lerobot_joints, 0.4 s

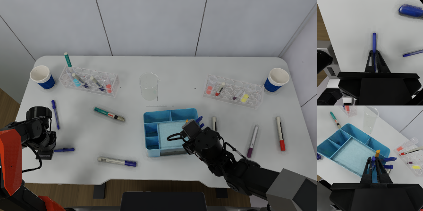R joints 47 93 -34 -24 -18 -4, 281 -97 129, 76 38 -52, 56 -79 25, 9. L joints 11 105 -49 33 13 -81, 239 408 12, -1 26 -97, 100 5 0, 7. Camera 5 -5 853, 45 1 -89, 1 -100 -1
{"right_j1.pos": 46.7, "right_j2.pos": 93.3, "right_j3.pos": -34.4, "right_j4.pos": -23.6, "right_j5.pos": -17.6, "right_j6.pos": -3.6, "right_grip.pos": 9, "left_j1.pos": 10.7, "left_j2.pos": 104.8, "left_j3.pos": -49.3, "left_j4.pos": 33.0, "left_j5.pos": 13.4, "left_j6.pos": -81.1, "left_grip.pos": 7}

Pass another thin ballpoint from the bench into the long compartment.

{"right_j1.pos": 46.6, "right_j2.pos": 93.6, "right_j3.pos": -33.8, "right_j4.pos": -24.3, "right_j5.pos": -17.6, "right_j6.pos": -3.6, "right_grip.pos": 20, "left_j1.pos": 10.8, "left_j2.pos": 103.6, "left_j3.pos": -52.7, "left_j4.pos": 37.8, "left_j5.pos": 12.6, "left_j6.pos": -81.0, "left_grip.pos": 0}
